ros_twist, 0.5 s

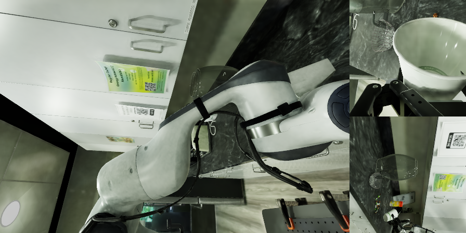R 423 -232 114, 50 68 -53, 4 -63 -77, 73. Camera 131 -597 552, 54 83 -13, 0 -16 -99

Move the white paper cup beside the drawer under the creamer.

twist: {linear: {x: 0.017, y: -0.072, z: -0.027}, angular: {x: -0.60, y: -0.36, z: -0.22}}
gripper: {position: 0.074}
